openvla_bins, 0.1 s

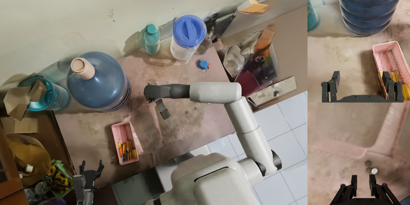R 8 -24 1167, 0 10 99, -84 54 -5, 21. L -290 284 947, -4 -74 67, 100 -4 1, 72. Camera 1226, -1 -11 -99

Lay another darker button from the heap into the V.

126 128 128 128 128 127 74 128 128 128 128 128 128 255
